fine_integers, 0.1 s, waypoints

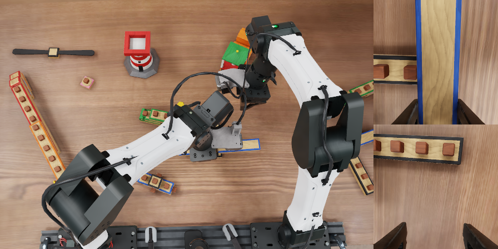R 361 -145 83, -18 22 -96, 98 8 -16, 48. L 235 -48 56, 2 -27 -96, -100 -4 -1, 31. Camera 27 25 885, 31 -2 -95, -3 -100 1
36083,-14523,8268,-19550,-20854,-552,4831,23499,-4770,5631,21186,-20453,3087,3096

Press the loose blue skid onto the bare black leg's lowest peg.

36087,-14482,8215,-19483,-20921,-577,4928,23151,-4229,4538,21129,-20492,2793,0
